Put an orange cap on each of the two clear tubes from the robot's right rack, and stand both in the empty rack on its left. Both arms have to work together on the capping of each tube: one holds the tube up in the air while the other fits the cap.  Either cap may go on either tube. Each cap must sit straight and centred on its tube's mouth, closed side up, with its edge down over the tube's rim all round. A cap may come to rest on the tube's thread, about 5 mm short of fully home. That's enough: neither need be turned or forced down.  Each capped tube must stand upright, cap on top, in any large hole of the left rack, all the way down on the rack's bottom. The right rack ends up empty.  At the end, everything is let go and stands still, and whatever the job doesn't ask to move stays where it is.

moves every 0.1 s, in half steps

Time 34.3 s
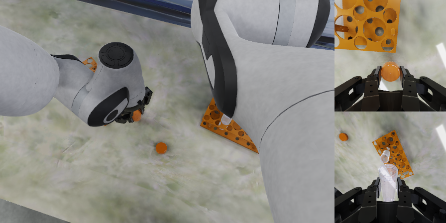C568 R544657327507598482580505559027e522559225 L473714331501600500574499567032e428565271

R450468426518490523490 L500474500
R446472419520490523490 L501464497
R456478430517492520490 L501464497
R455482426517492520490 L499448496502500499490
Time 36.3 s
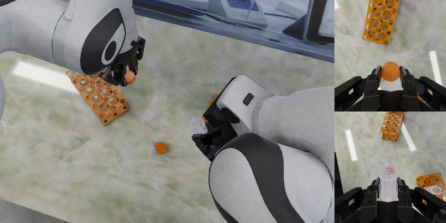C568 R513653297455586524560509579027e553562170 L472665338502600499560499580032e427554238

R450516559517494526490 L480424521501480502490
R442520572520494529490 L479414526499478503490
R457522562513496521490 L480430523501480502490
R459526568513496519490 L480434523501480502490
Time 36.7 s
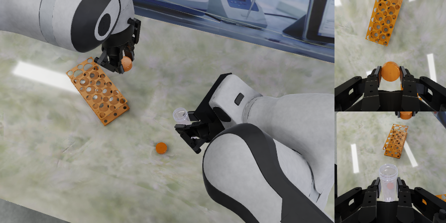C568 R504655303443577530555509583027e560563179 L472653341502600499554499584032e427554235

R457526575514496518490 L480438521501480502490
R450524586518494522490 L480434523499478503490
R462518578514496516490 L480446521499482503490
R462516582514496516490 L481460519501484502490
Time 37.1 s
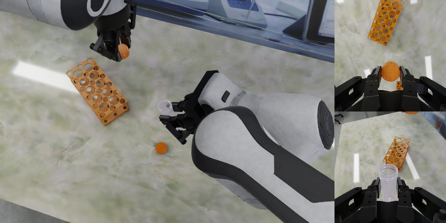C568 R495659311434568533551507586027e567566193 L471644343502600499549500587032e427554234

R459512587516496518490 L482476514501488502490
R453510593520496521490 L483484512499488504490
R459504581517498520490 L482490510499490504490
R455498580516498524490 L484494509501490504490
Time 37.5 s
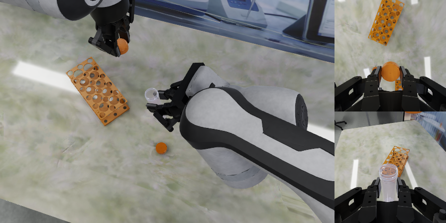C568 R487663320429561536547503588027e573572209 L471640344502600499547500588032e426554234

R454494583519498525490 L482500510501492504490
R448494593520496529490 L482502508501492504490
R459494581515498527490 L482504508501492504490
R460494583511500522490 L482506508501492504490
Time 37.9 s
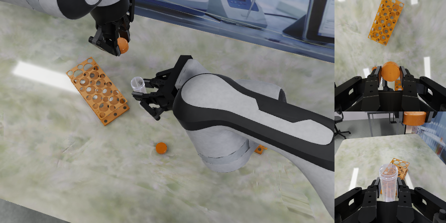C568 R479663327423552537544501590027e580582220 L471640344502600499547500589032e426554234

R466494581509502516490 L482508508501492504490
R469492580508502512490e511564570 L482510508501492504490
R474494574507502508490e504554564 L482512508501492504490
R485494562504504507490 L482512508501492504490
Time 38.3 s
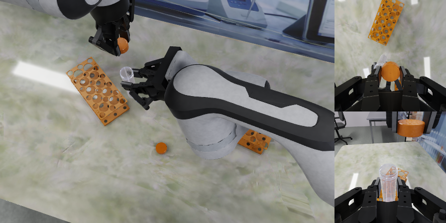C568 R472663335419545537541499591027e582591230 L471640344502600499546500589032e426554234

R492496558500506506490 L482520508501494504490
R496496552499506504490 L482526508501494504490
R500498551499506503490 L482530508501494504490
R502498550499508503490 L482532510501494504490
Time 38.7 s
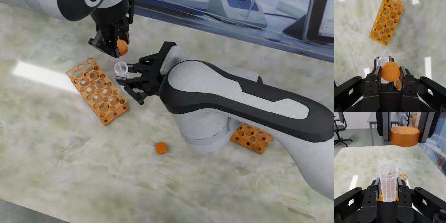C568 R469663338418543537541499591027e582594235 L471641343502600498546501589032e426554234

R501498548498508501490 L485532513503494503490
R502498546498508501490 L486532515503494503490
R504498543498506501490 L487532517505494503490
R507498540498506501490 L487532519505494503490
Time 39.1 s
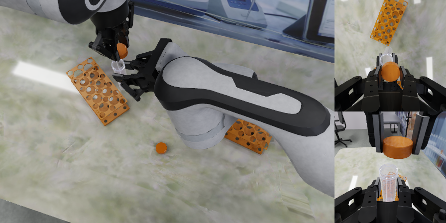C568 R467663340418543538541499591027e580594237 L470644342502600497546502589032e426554235

R511500539498506501490 L487528519505494503490
R514500535496506501490 L489524518505494503490
R515500533496506501490 L490520520507494502490
R514498531498506501490 L490518520507494502490
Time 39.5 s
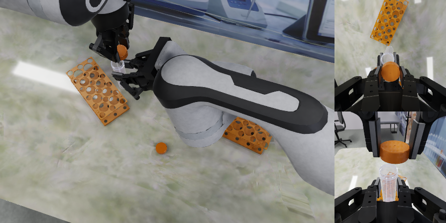C568 R466663341418543538542499591027e580594238 L470645342502600496546503589032e426554235

R514498529498506501490 L490518520507494502490
R514498529498506501490 L489518518507494502490
R514498529498506501490 L489518518507494502490
R514498529498506501490 L489518518507494502490
R514498529498506501490 L489518518505494503490
R511498528 L489516518505494503490
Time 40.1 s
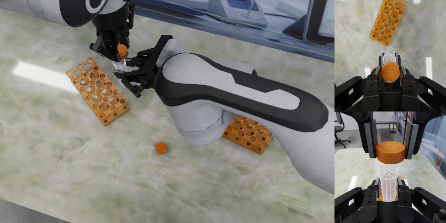C568 R467663343419543539543500590027e580594238 L470645343502600497546502589032e426554236

R506498519 L488516515505494503490
R503500509 L488512515505496503490
L490512514505496503490
L490510514505496503490
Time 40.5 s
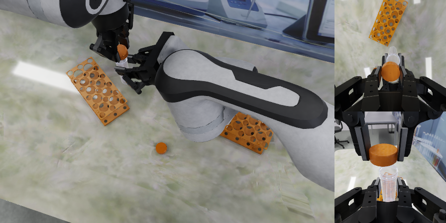C568 R468663344419543540544500590027e579595238 L470646343502600497545502589032e426554236

L490510514505496503490
L490510514505496503490
L489510512503496503490
L490510509
L492506507
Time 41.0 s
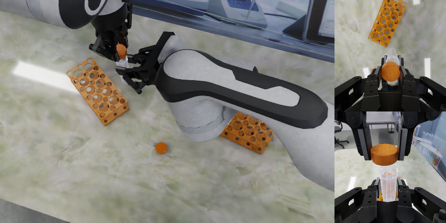C568 R468663344419543540544500590027e579595238 L469646344502600498544501590032e426554236

L496504508
L496504506
L496504506
L496504506
L496504506
L496504506
L496502506
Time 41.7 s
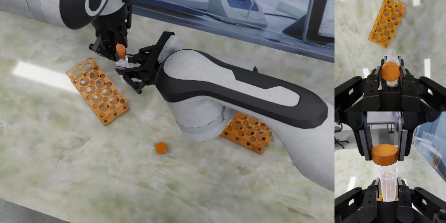C568 R468663344419543540544500590027e579595238 L469647344501600498544501590032e427554236

L497502505
hold
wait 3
L501506504
L501514508
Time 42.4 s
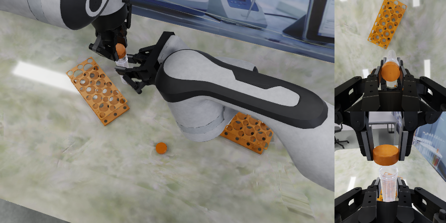C568 R468663344419543540544500590027e579595238 L469647345501600499544501590032e427554237

L501520510
L501518508
L501518504
L501516502
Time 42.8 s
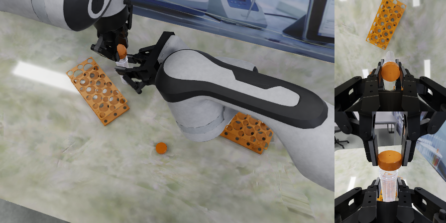C568 R468663344419543540544500590027e579595238 L469650346501600499544501590032e427554239

L500514500
L499514498
L499514498
L497514499
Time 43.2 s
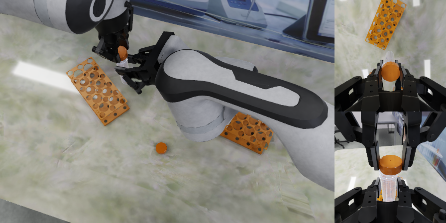C568 R468663344419543540544500590027e579595238 L469652346501600499544501590032e427554240

L497514499
L497516499
L499518498
R498496501 L499520498
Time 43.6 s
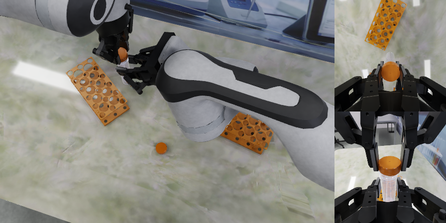C568 R469663344419544540544500590027e579594239 L469653346501600499544501590032e427554240

R496494499 L499524498
R496492499 L498528501
R496492499 L496526501
R497492499 L495526504
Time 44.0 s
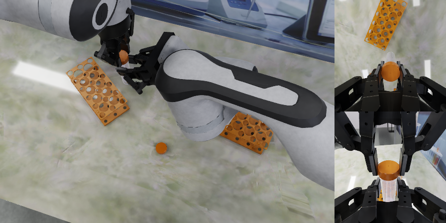C568 R468664345419544540544500590027e579594239 L469655346501600499544501590032e427554240

R497492499 L497524503
R497488499 L497520503
R497488499 L497520503
R495486497 L494518502
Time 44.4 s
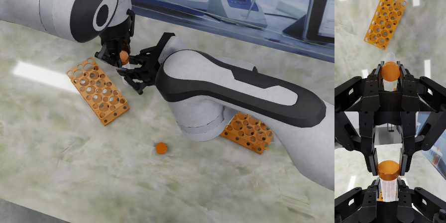C568 R469664345420544540544500590027e579594239 L469656346501600499544501590032e427554241

R495486497 L494518502
R495486497 L494518502
R495486497 L494518502
R495486497 L494518502
R495486497 L494518502
R495486497 L494510502
R495486497 L494502502
R495486497 L494502502500500500526
R495488497 L494504502500500500526
R497490497 L496508501500500500526
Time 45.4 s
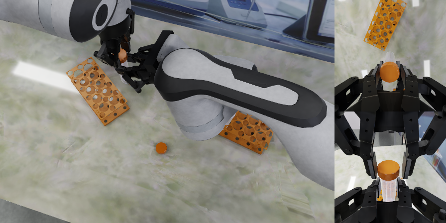C568 R467661345419543540544499590027e579594239 L469655346501600500544500590044e427554240

R503502497 L496508501500500500518
R510516499 L497508499498500501509
R515520499 L500508494
R515522499 L500508494
R515522499 L500508494
R515522499 L500508494
R515522499 L500508494
R515522499 L500508494
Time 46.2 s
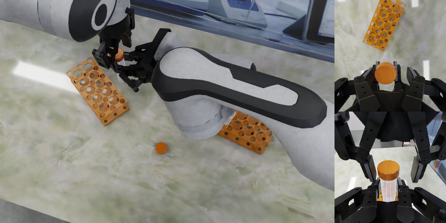C568 R466660344419543539543499590027e579594239 L469655347501600500544500590058e427554241

R515520501 L500508494
R513518502 L501486496
R509514501 L501462497
R504512499 L493438492
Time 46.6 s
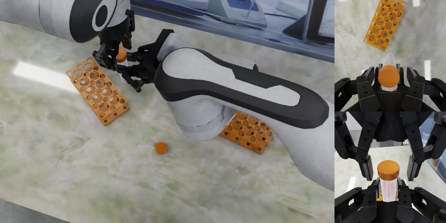C568 R468661345419543540544499590027e579594238 L469656346501600499544501590058e427554241

R504512499 L482422485
R501512497 L458434468
R501510497 L436454452
R501510497 L425474438
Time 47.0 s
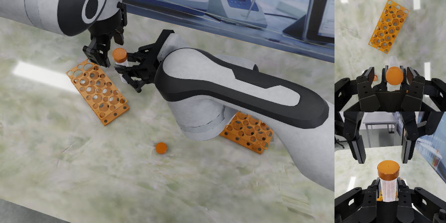C568 R468661345419543540544500590027e579594238 L463650344499600499542501591058e426554236

R497512499 L417488428
R494514500496500501490 L415494423
R490516501 L417496422503504495500
R490516501 L437492437503504495500
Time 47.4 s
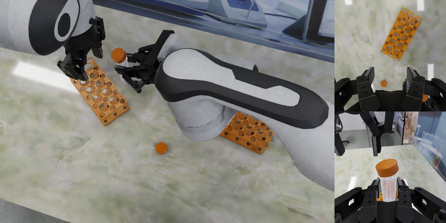C568 R468662344419543539544500590027e579594239 L451652336498600498542503591058e425554226

R470524506493500504490 L438492438504504494500
R453534511487500506490 L436492439504504494500
R438540516484500508490 L427494438506504494500
R446534520487500506490 L441492448506504494500
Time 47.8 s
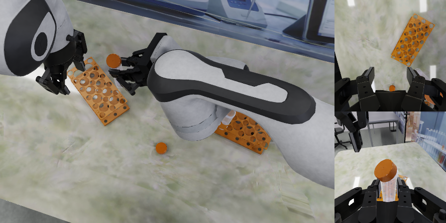C568 R463665344418545536543506590027e577595242 L441654328497600497542504591058e425554217

R441536526486502509490 L438494447506504494500
R438538529484502509490 L438496445506504494500
R432544529480502511490 L430498441506504494500
R442538528484502509490 L442496452508504493500
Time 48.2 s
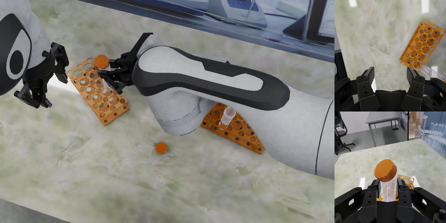C568 R456669345417545533543513589027e572597248 L433655322497600497542504591058e425556210

R437540527484502509490e466546556 L439496449508504493500
R437540527482502510490 L437496449509506495500
R437540527482502510490 L435498450507506496500
R441540526486500509490 L441496454508506497500
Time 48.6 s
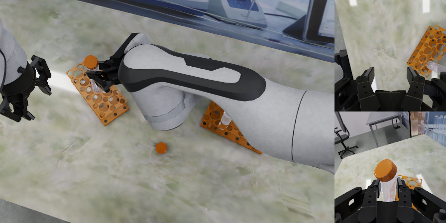C568 R446674347416545529543523587027e567601255 L423657315499600497541503591058e425558202

R449540525488500508490 L447494461508506497500
R458540526490500508490 L457492466508506497500
R466538524492500507490 L465492471508506497500
R471536522494500506490 L471492476506506498500
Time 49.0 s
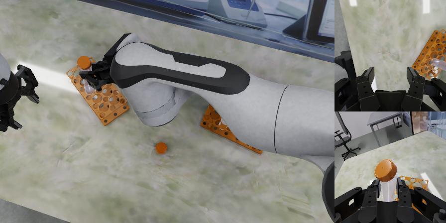C568 R441678349415544527542529586027e563604259 L417658311499600498541502591058e425560197

R477530518495500504490 L477490480506506500500
R483528518 L485488486506506498500
R487528517e494538519 L491488490506506498500
R491530518e497540518 L494488494506506498500
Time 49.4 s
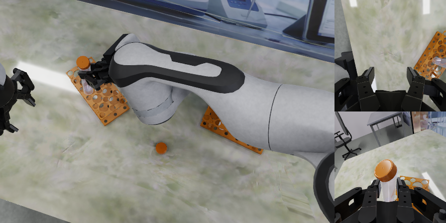C568 R440680350414544526542530585027e562606261 L415659309499600498541502591058e426561195

R490532516 L494488494506506498500
R492530513 L494488496506506498500
R489528512 L494488496506506498500
R489522512 L494486496506506498500
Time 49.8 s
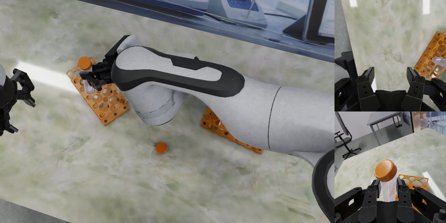C568 R440683351414544526542531585027e562609261 L415659309499600498541502591058e426561195

R489518510 L494486496506506498500
R489516510 L494486496506506498500
R489516510 L494488496506506498500
R489516510 L494488496504506499500
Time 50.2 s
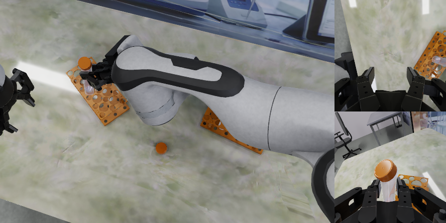C568 R440683351414544526542531585027e562610262 L415658309499600499542502591058e426562195

R489516510 L494490496504504499500
R490516509 L495492497
R490516508 L497492497
R490514508 L497492497
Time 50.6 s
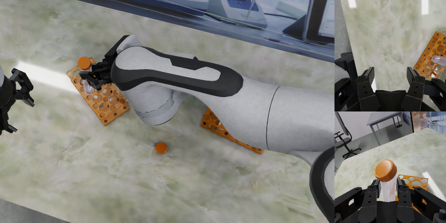C568 R440683351414544526542531585027e562610262 L415658309498600499542501591058e426562194

R492512507 L497492497
R494510506 L497492497
R494510506 L497492497
R496510506 L497494497
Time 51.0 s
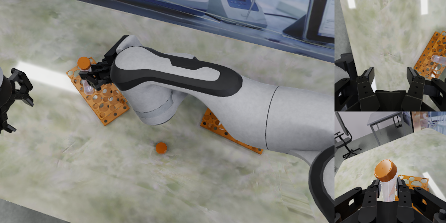C568 R440683351414544526542531585027e562610262 L414657309498600500543501590058e426562194

R496510506 L499496496
R496510506 L501498496
R496510506
R493510504
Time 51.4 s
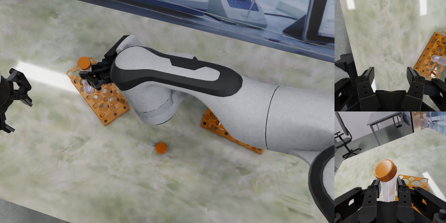C568 R440684351414544526542531585027e562610262 L414657309498600501543500590058e426563193

R495510504
R495506504
R497504503
R497502503
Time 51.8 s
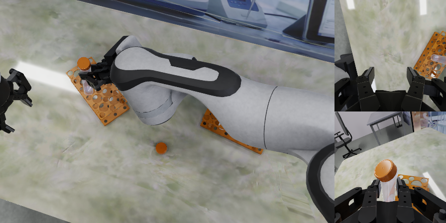C568 R439684352414544526542531585027e562611263 L414657309498600501544500590058e426563192

R499502503
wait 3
L510500511501504496500
L516500524501508496500
L531502549504514492500
L543504574506520492500
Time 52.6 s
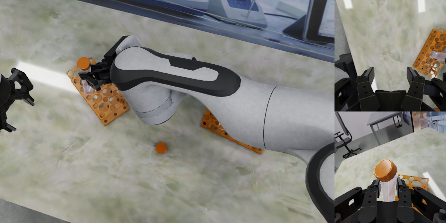C568 R439685352414544526542531585027e561611263 L416657310501600502547498588058e426562194

L546508582506520492500
L552512592506522492500
L557514601506524492500
L556514599506524492500
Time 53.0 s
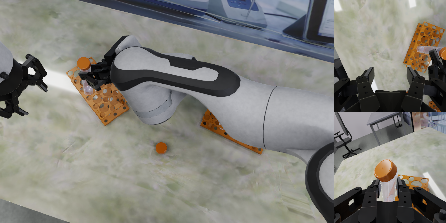C568 R439685352414544526542531585027e561611263 L422657320505600505556493582058e423558202

L557516603505524490500
L560516606505526490500
L557516601505524490500
L558516605505524490500
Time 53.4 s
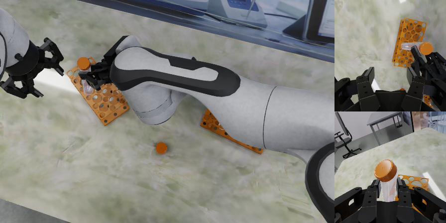C568 R439685352414544526542531585027e561611263 L429658331510599507566488574058e421555214

L558518607505526490500
L553518598506522492500
L550522595506520492500
L547526592506520492500
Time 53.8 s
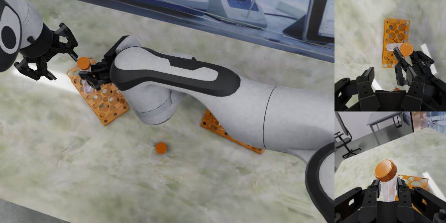C568 R439685352414544526542531585027e561611263 L435658341515599508573484566058e420553225

L538536578504516494500
L531546568503510495500
L522552554503506497500
L517552545
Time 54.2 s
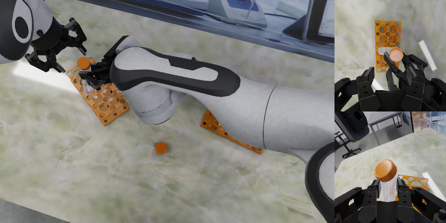C568 R439685352414544526542531585027e561611263 L438663348518598507576482562058e420553234

L514544537
L513538534
L514532531
L514530531
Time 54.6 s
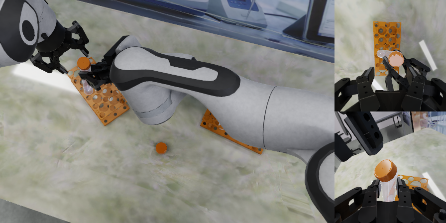C568 R439685352414544526542531585027e561611263 L438667349518598507577482562058e420554238

L514530529
L514530529
L514532529
L515526527
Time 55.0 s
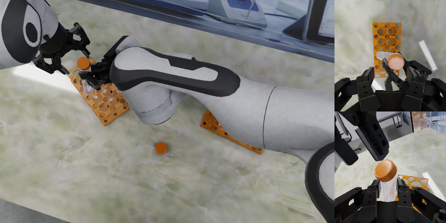C568 R439685352414544526542531585027e561611263 L438669350518598507577481561058e420554240

L515522527
L514518525
L514514525
L514514523
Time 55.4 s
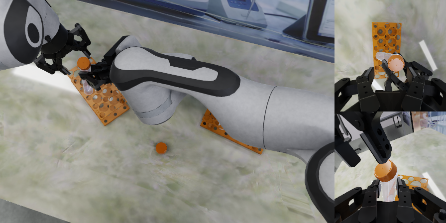C568 R439685352414544526542531585027e561612263 L438671350518598507577482561058e420554241

L514512523
L514512523
L514512523
L514514523
L514514523
L513514519
L509512516
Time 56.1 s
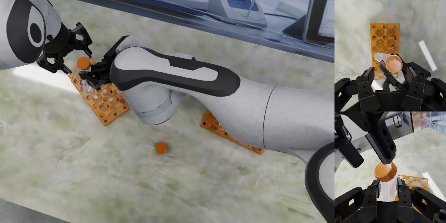C568 R439685352414544526542531585027e561612263 L439671352518598508577481561058e420554243

L507508515
L506508513
L505504509
L504502505
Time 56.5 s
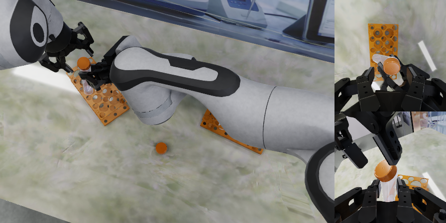C568 R439685352414544526542531585027e561612263 L440672353518598508577481561058e420554244

L503502503
L503500503
L501502504
L501500504
hold
L503502503
L503502503
L503502503
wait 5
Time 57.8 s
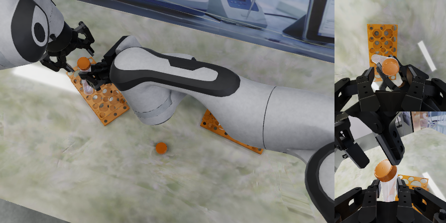C568 R439685352414544526542531585027e561612263 L440672353518598509577480561058e421554245

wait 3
L500506500497498503500
L501514502494498506500
L499520504490498508500
L500524506489498510500
L499518504490498509500
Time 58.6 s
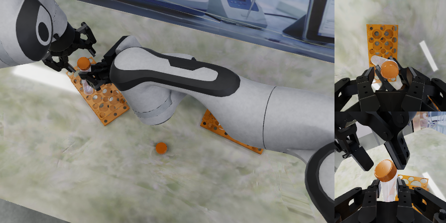C568 R439685352414544526542531585027e561612263 L440675355517598507577483561058e421555248

L498512501490498509500
L497504497492498507500
L496498493494498506500
L495496491494498506460
